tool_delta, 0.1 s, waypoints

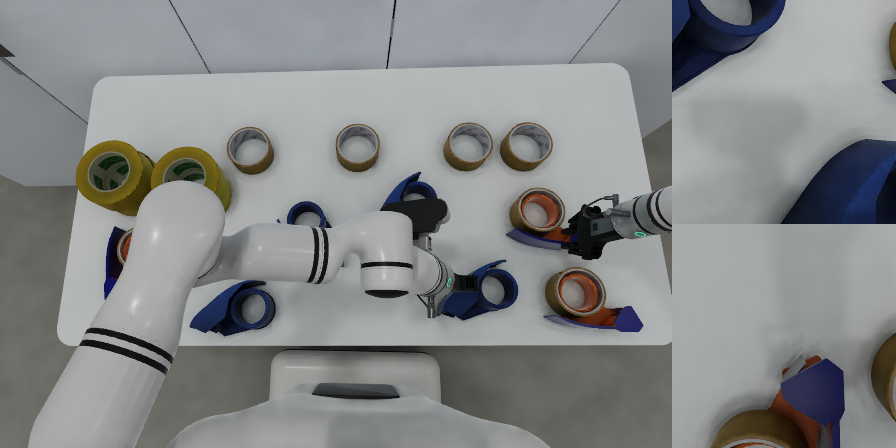R 385 761 159, -15 99 2, -13 0 -99, 15. L 180 754 75, 43 90 0, 90 -43 -1, 0. Camera 849, -4 97 24, 100 4 0

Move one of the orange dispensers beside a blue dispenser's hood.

R503500519500500501499 L500500501500500501500
